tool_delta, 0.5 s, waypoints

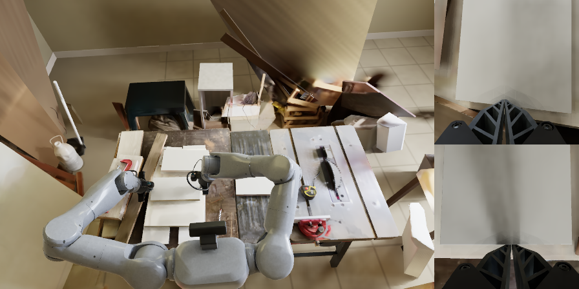R -108 1212 588, -28 96 7, -4 -9 100, 0. L -359 1205 578, 26 91 32, 6 31 -95, 0. Camera 1271, -2 82 57, 100 2 0

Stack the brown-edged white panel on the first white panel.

R452508444499504499500 L591487492500503501500
